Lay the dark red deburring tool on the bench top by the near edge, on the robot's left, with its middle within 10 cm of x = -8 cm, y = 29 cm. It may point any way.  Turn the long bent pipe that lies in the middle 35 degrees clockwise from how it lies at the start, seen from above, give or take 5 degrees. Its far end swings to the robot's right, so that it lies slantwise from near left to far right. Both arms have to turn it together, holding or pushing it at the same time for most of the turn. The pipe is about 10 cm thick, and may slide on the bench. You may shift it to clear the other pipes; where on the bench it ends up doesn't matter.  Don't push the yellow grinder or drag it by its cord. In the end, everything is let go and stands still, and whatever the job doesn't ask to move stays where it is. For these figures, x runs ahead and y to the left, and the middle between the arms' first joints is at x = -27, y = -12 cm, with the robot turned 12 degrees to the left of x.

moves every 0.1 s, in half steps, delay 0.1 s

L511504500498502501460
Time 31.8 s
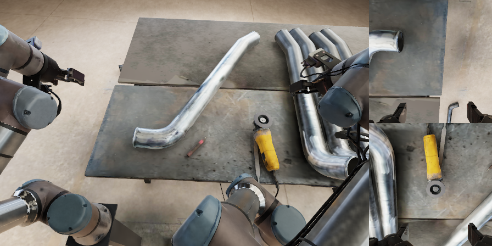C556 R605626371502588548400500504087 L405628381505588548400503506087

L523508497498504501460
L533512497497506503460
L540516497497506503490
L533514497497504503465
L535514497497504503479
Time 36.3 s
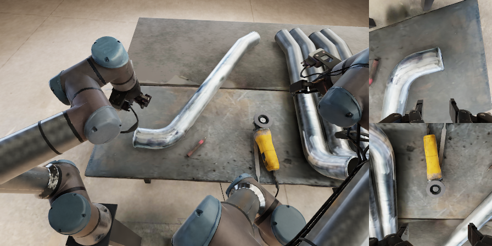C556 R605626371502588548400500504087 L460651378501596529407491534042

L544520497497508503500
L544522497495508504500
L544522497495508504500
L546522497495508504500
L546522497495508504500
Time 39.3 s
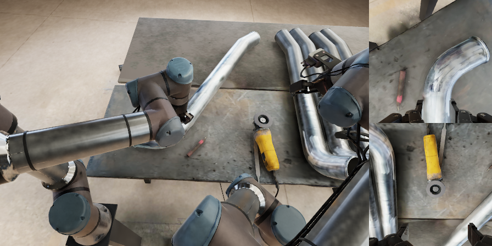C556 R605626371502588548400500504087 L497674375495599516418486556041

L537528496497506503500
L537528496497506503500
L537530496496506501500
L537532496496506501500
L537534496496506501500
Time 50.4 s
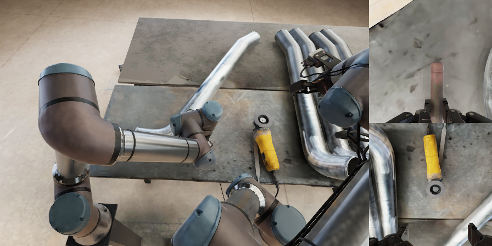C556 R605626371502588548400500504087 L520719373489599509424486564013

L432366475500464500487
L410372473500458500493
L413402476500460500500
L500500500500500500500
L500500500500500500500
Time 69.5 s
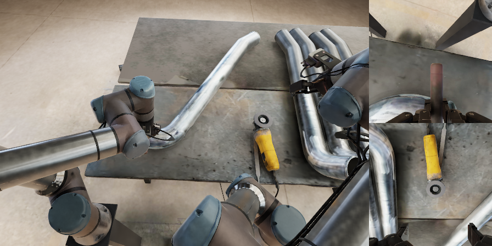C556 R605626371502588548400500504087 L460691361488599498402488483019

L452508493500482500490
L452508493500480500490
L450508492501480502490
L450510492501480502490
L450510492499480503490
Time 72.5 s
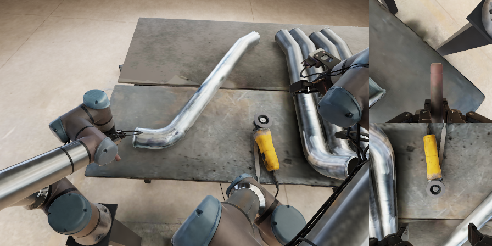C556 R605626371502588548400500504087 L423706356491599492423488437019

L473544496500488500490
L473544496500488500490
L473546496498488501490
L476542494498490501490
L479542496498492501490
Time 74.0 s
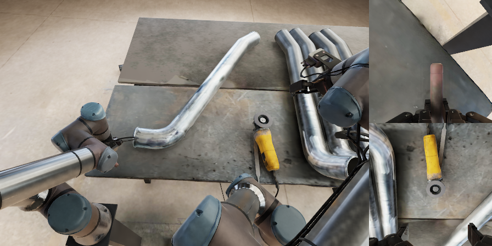C556 R605626371502588548400500504087 L416722356492599492430489430019

L495516498
L497516497
L497516497
L497516497
L497514497
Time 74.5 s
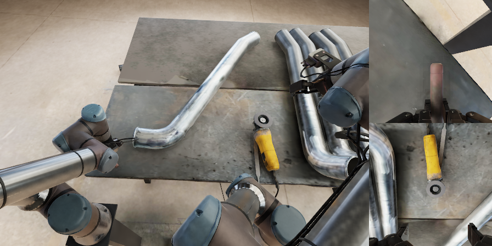C556 R605626371502588548400500504087 L416724356492599491430488430019

L497514497
L497512497
L497512499
L497512499
L497512499
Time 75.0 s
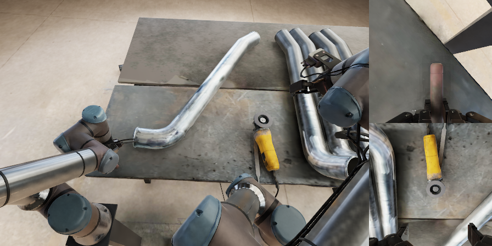C556 R605626371502588548400500504087 L416726356492599491430488429019

L497512497
L497512497
L497510497
L497510497
L497510497
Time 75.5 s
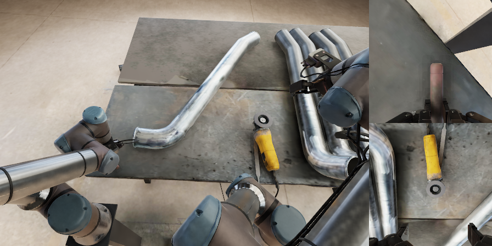C556 R605626371502588548400500504087 L416727356492599491430488429019

L497510497
L497510497
L497508499
L497506499
L497504499
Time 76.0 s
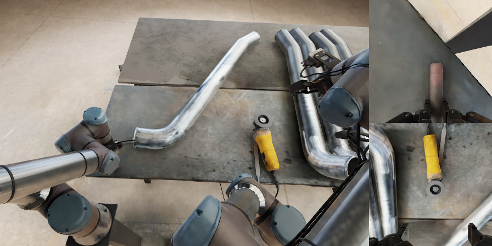C556 R605626371502588548400500504087 L416728356492599491430488429019

L497502497
L497502497
L497502497
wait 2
L499502498501500502519
L499502498501500502519
L499500498501500502519
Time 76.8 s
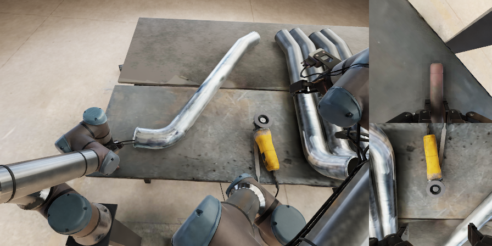C556 R605626371502588548400500504087 L415728355492599491430488429019

L500500500500500500519
L500500500500500500517
hold
hold
hold
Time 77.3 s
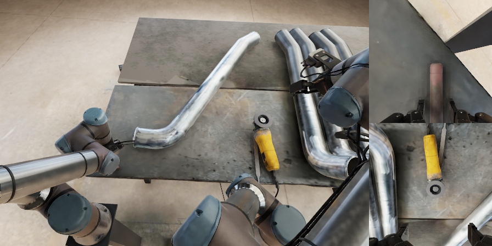C556 R605626371502588548400500504087 L415729355492599491430488429038

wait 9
R496506510499498498460 L501490502
R493510520499496498460 L501480502
R488516530499494496460 L501470502
R486520536499494496490 L503464501
R487518533499494496460 L503468501
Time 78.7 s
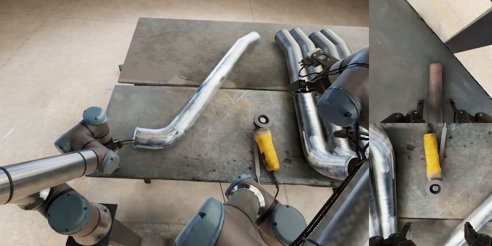C556 R604627373503588548400501503064 L415726355492599491430488429038

R488518535499494496460 L503466501
R486518536499494496460 L505464502
R485520538499494496460 L507462501
R484522541499494496460 L508460503
R484522541499494496469 L508460503
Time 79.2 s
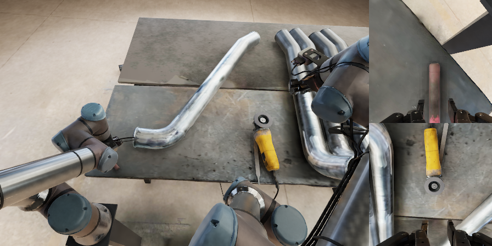C556 R602630379503588548400503500017 L416721356492599491430488429038

R485522543499494496483 L508458503
R485522543498494494492 L509458505
R486522540499496496495 L508460503502502499500
R484522541498496494500 L513460506
R484522541499494496500 L515462505502506499500
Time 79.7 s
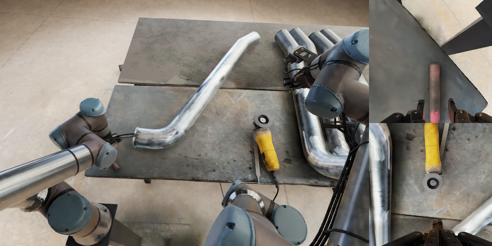C556 R599633385503588547400506497001 L417715356492599492430488430038

R484522541499494496500 L518462508502506499500
R484522541499494496500 L518462508502508499500
R484522541498494494500 L519460510504508500500
R485522543498494494500 L519460510504508500500
R485522543498494494500 L519460510504508500500
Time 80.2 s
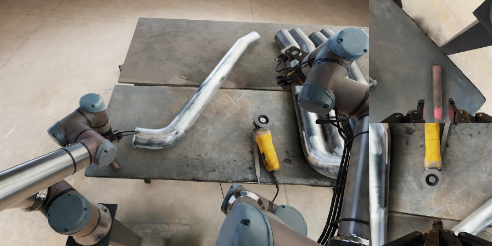C556 R597637391504589546401508494001 L420709357492599493428489432038

R485520543498494494500 L519462510504508499500
R483520543499494496500 L522464511502510499500
R483520543499492496500 L524466512502510499500
R483520543498492494500 L527468513504510499500
R485520543498492494500 L529468512504510500500
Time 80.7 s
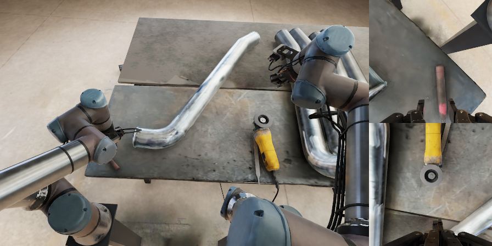C556 R594640397504589545401510490001 L423704359492600495425490435038

R485520543498492494500 L529468512504510500500
R485520543498492494500 L529470514504510500500
R485520543498492494500 L529470514504510500500
R483520543498492494500 L529470514504510499500
R483520543498492494500 L531472513504512499500
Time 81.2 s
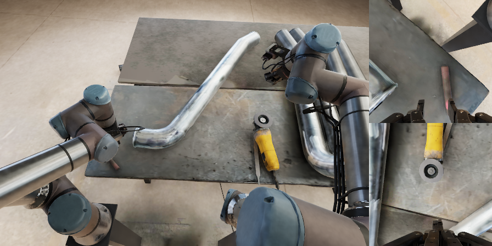C556 R592643403505590544402513486001 L427700361492600498421492439038

R483520543498492494500 L534474515504512499500
R483520543498492494500 L535476516504512499500
R485520543498492494500 L535478516504512500500
R485518545498492494500 L536480516504512500500
R485518545498492494500 L536480516504512500500
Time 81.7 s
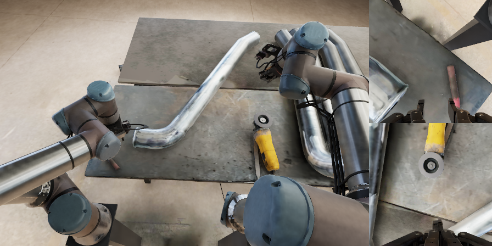C556 R590646410506590543403515481001 L432696363492600500418494443038

R485520545500492494500 L536482516504512500500
R483520543500492494500 L536482516504512500500
R483520543500492494500 L537484518504514500500
R483520543498492494500 L537484518504514499500
R483520543498492494500 L538486519504514499500
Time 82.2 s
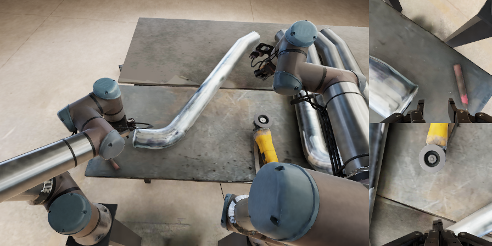C556 R587649416507590543404518477001 L437693366492600503414495449038

R485520543498492494500 L540486519506514498500
R485520543498492494500 L540488519506514500500
R485520543498492494500 L540488519506514500500
R483520543498492494500 L540488519506514500500
R483520543497490493500 L540488519504514500500
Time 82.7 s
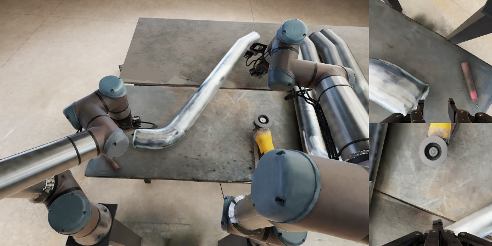C556 R585652422508591542406520473001 L443692368493600506411496455038

R483520543497490493500 L540490519504514500500
R484520545497490493500 L540492519504514499500
R485520545498490494500 L540492519506514498500
R485520545498492494500 L540494519506514498500
R485520543498492494500 L540494519506514500500
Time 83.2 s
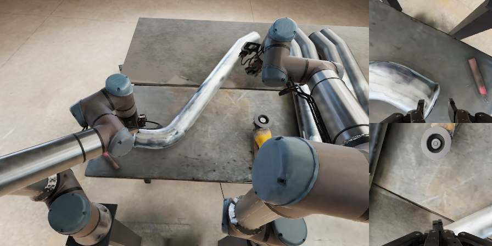C556 R582656429509591541408523468001 L449690371494599509408498461038

R483520543498492494500 L540494519506516500500
R483520543499492492500 L542494518506516500500
R483520543499490492500 L542494518506516500500
R483520543499490492500 L542496518504516500500
R483520543498490494500 L542496518504514500500
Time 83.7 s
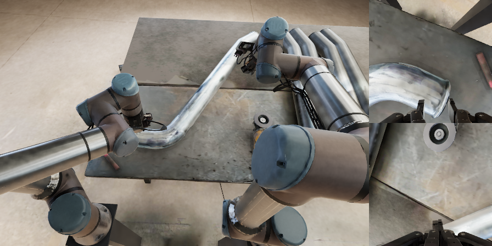C556 R580659435510591540410526464001 L455689374495599512405499469038

R483520543498490494500 L540498519504514499500
R485520545498490494500 L540498521506514498500
R485520545498492494500 L540498521506516498500
R485520545497492493500 L542498520506516500500
R483520543497492493500 L542498518506516500500
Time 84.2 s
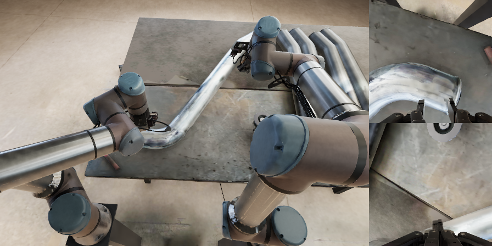C556 R578662441511591540413528459001 L461689377497599515403501476038

R483520543497490493500 L542498518506516500500
R483520543498490494500 L542498518506516500500
R483520543498490494500 L542498518506516500500
R483520543498490494500 L542500518506516500500
R483520543498492494500 L540500519506516500500
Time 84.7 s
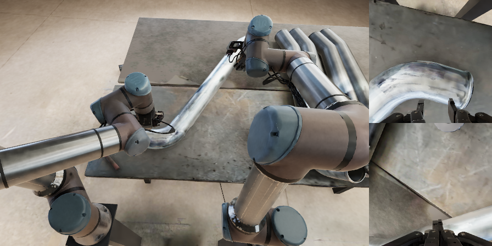C556 R575665448512591539416530455001 L467689379498598518401501484038

R483520543498492494500 L540500521506516498500
R484520545497492493500 L540500521506516498500
R484520545497490493500 L542500520504516499500
R485522543497490493500 L542500518504514500500
R485522543498490494500 L542500518504514500500
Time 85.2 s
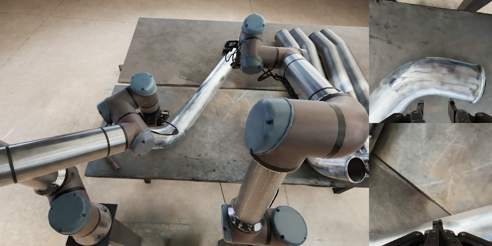C556 R573668454513592538419532451001 L473689382501598521400502492038

R485522543498492494500 L542500518506514500500
R483522543498492494500 L542500518506516500500
R483520543498492494500 L542500518506516500500
R483520543498492494500 L542500518506516500500
R483522543497490493500 L542500518506516498500
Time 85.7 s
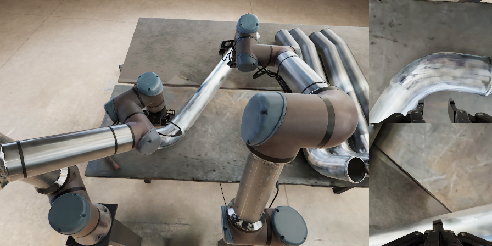C556 R570671461514592538422534447001 L479689385502597523400502500038

R483522543497490493500 L542500518506516498500
R485522543497490493500 L542500518506516498500
R485522543498492494500 L542502518506514500500
R485522543498492494500 L542502518506514500500
R483522543498492494500 L540502521504514500500
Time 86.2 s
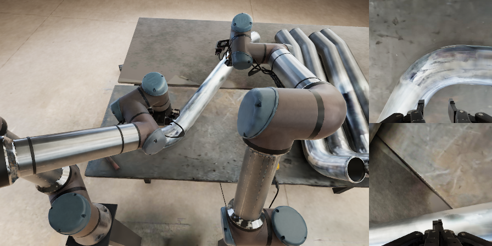C556 R568674467516591537426536443001 L485689387505596526400503508038

R483522543498492494500 L540502521504514500500
R482522542498492494500 L542502520504516500500
R482522542498492494500 L542502518506516500500
R482522542498492494500 L542502518506516498500
R485522543498492494500 L542502518506514498500
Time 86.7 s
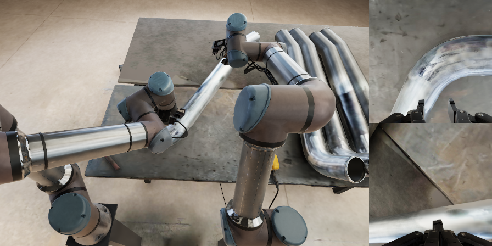C556 R566677473517591537429537440001 L491690390507596528401503516038

R485520543498492494500 L542502518506514498500
R483520543498492494500 L542502518504514500500
R483520543498492494500 L542502518504514500500
R483522543498492494500 L542502518504514500500
R483522543498492494500 L542502518504514500500
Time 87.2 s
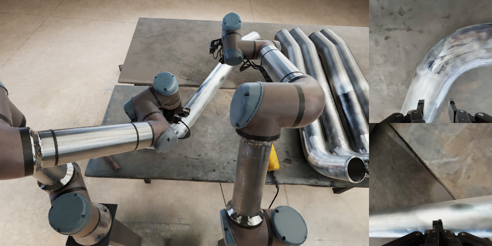C556 R563680480518591537433539436001 L496690393510595530403503523038

R483522543498492494500 L542504518506514500500
R483522543498492494500 L542504518506514498500
R482522542498492494500 L542504518506514498500
R484522541498492494500 L542504518504512499500
R484522541496492495500 L542504518504512499500
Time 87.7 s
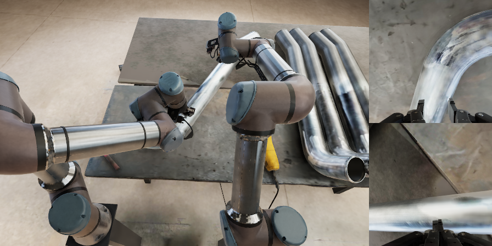C556 R561683486519591537437540433001 L502691396513594531405503530038

R485522543496492495500 L542504518504512500500
R483522543496494495500 L542506518504512500500
R483522543498494494500 L542506518504512500500
R483522543498494494500 L542506518504512500500
R483522543498494494500 L542506518504512499500
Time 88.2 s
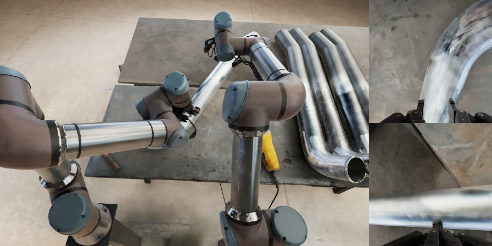C556 R558686493520591536440540431001 L508692399515593533407502535038

R483522543498492494500 L542506518504512499500
R483520543498494494500 L539506517504512499500
R482520542499494496500 L539508517504512499500
R482520542499494496500 L539508517504512500500
R484520541499494496500 L538508515504510500500
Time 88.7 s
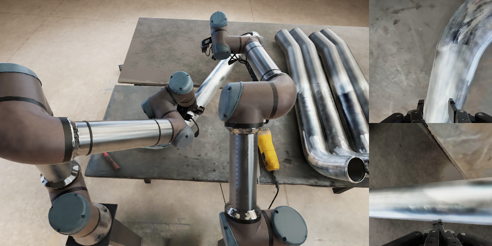C556 R556689499521591536444541428001 L514693401517593533409502541038

R484520541499494496500 L538508515504510500500
R485520538499494496500 L536508514504508499500
R485518534499494496500 L531508513504508499500
R487518531 L529508512502508499500
R490516528 L526506511502508499500
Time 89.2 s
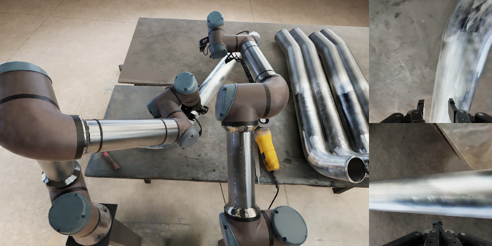C556 R554691505521591536446542427001 L519694404519592534411501545038

R491514525499496496500 L525506509502506499500
R492510518 L518504508
R491510516 L516504507502504499500
R493510516 L515504505
R493510516 L515506505503506501500
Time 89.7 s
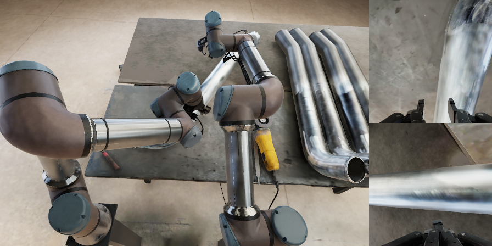C556 R552693508522591536448542426001 L522694405520592535412501548038

R493510516497498499500 L515506505
R493508516 L514506503
R494508513497496499500 L512504504502504499500
R494508511 L510504504
R496508510 L510504503502504499500
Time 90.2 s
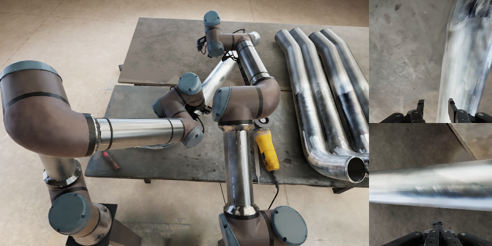C556 R552694510522591535449542425001 L524695406521591535413501550038

R495506509 L510504503
R495506509499498498500 L508504503
R495506509 L508504503500504500500
R497506508 L508502503
R497506508 L507502501
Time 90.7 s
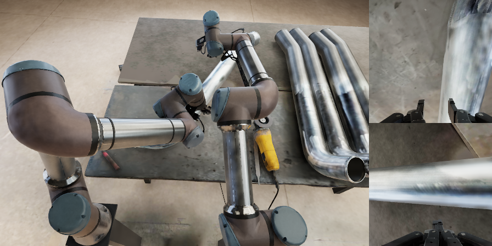C556 R551694512522591535450542424001 L525696406521591535414501551038

R497506508 L507502501502504499500
R497506508 L507502501
R497506508499498498500 L508502503
R496506506 L507504501
R496506506 L505504502
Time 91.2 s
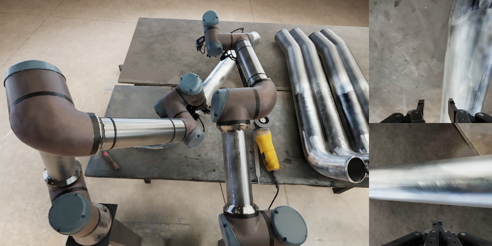C556 R551695513523591535451542424001 L526696407522591535415501552038

R496506506 L507504501
R498506505 L505502502
R497504503 L504502500
R499504503
hold
